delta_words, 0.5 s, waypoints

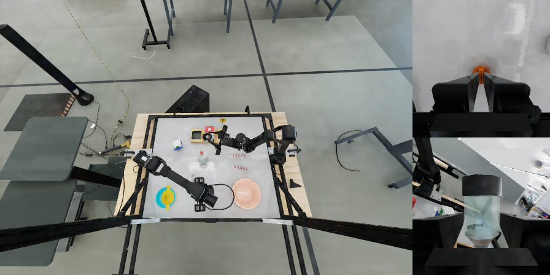R 0 828 391, -96 -7 28, 27 -52 81, 48. L -65 998 66, 0 100 -1, -4 1 100, 6. Camera 1026, -2 91 42, 100 3 0

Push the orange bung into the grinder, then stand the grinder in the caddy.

R right 0 close 42 L up 17 tipaway 0 close 6
